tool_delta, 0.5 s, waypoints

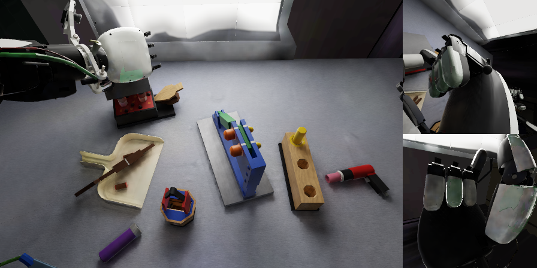R 273 208 247, -55 -83 14, -6 -13 -99, 23, tips 47 96 69, 48 48 72, 23 73 8, 36 71 -7, 49 71 -22. L -192 361 422, -19 93 33, 89 2 46, 24, tips 28 -98 75, 28 -46 78, 18 -73 13, 35 -70 1, 50 -70 -13. Camera 500, -3 82 57, 100 4 0

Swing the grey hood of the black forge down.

R500500500500500500506t500499500i500501500 L459493510501494501487t500500500l500500500
